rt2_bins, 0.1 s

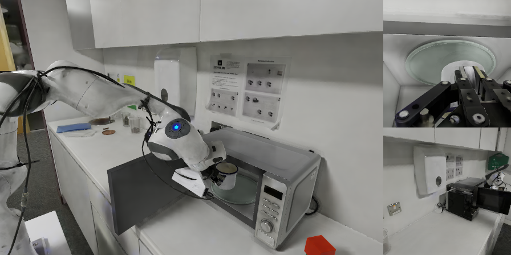R 632 -336 132, 61 7 -79, -10 100 2, 14. Camera 97 -785 576, 63 71 -31, 75 -66 2

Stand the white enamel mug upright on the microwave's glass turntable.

0 130 128 127 128 128 128 255
